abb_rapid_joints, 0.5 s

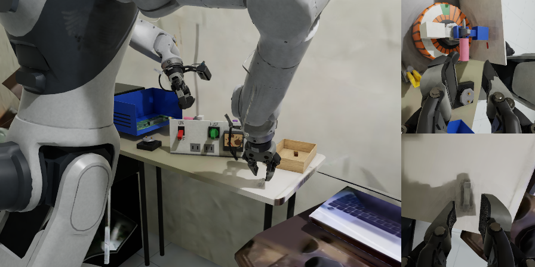R joints 55 4 -99 -118 -17 20 18, 274 -361 36, 43 11 -90, 27 -96 1, 28. L joints 3 -68 21 -62 -28 -43 -50, 398 14 150, -34 -65 -68, -76 -23 60, 25. Camera -517 -756 445, 75 58 -32, 61 -79 0
T_ROB_R: MoveAbsJ [55.2,3.8,-99.4,-118.0,-17.4,20.2,18.1], vmax, fine, tool0;
T_ROB_R: g_MoveTo 28.4;
T_ROB_L: MoveAbsJ [2.6,-67.8,21.4,-62.0,-28.0,-42.8,-49.7], vmax, fine, tool0;
T_ROB_L: g_MoveTo 25.1;

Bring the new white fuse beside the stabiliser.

T_ROB_R: MoveAbsJ [62.6,12.9,-103.5,-114.9,-24.9,18.1,23.5], vmax, fine, tool0;
T_ROB_R: g_MoveTo 27.7;
T_ROB_L: g_MoveTo 25.7;
